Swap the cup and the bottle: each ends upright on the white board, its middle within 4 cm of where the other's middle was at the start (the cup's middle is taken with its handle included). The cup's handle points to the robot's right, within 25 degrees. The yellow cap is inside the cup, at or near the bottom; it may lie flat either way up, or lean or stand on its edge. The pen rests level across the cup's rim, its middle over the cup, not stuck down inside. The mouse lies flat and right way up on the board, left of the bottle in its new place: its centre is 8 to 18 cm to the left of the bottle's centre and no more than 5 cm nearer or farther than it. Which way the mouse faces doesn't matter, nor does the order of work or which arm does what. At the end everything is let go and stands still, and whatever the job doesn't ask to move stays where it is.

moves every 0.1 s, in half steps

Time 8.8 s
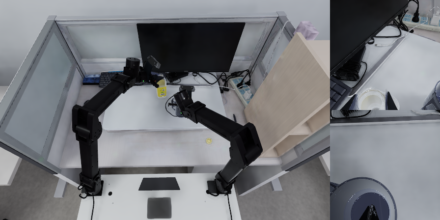C556 R528700397503569573600503492000 L497675422574543551556501417027

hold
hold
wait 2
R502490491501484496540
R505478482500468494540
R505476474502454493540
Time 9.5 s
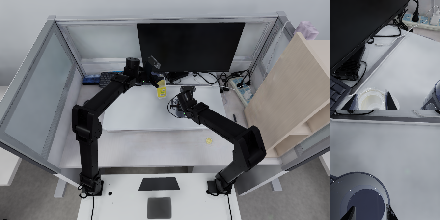C556 R530698395497569573600500503037 L497675422574544551556501417027

R505484472504448493540
R504496470504450493540
R502496470505454495529
R497494480503470497513
R492494492502484499500
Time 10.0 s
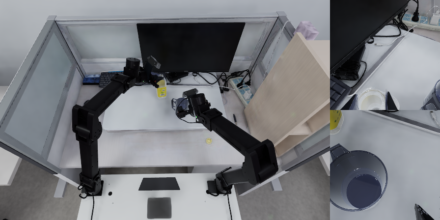C556 R532697390480568571595496532087 L497675422574544551556501417027

R491496498501494502500
R493496498
R494496500
R494496500
R496496499
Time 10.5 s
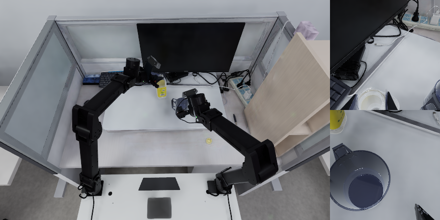C556 R532697389478568570594496533087 L497675422574544551556501417027

R498496499
hold
hold
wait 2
R490518503499494502500
R483538505497490505500
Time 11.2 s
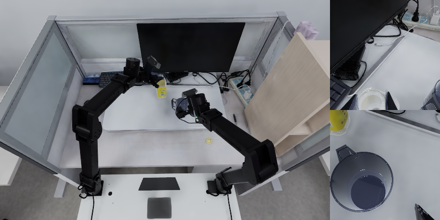C556 R530698390476567570594498535087 L497675422574544551556501417027

R478548512495490504500
R477542521497494503500
R479528531
R482520534
R483514536
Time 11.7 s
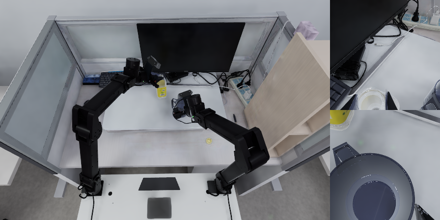C556 R526707395472568567592500538087 L497675422574544551556501417027

R485512535
R492508523500500500460
R497502511500500500460
R501500504500500500460
R501500502500500500460
